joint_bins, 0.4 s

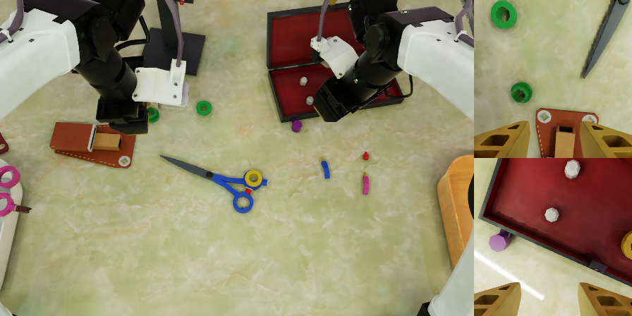R joints 12 113 86 -51 -6 -23, 406 -207 69, 18 15 -97, 58 -82 -2, 41. L joints -23 110 91 -62 9 70, 362 131 108, 8 -21 -97, -100 2 -9, 36. Camera 2 3 707, 42 -4 -91, -2 -100 4

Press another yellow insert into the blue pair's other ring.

115 150 165 114 143 191 116 128 128 128 128 128 128 98
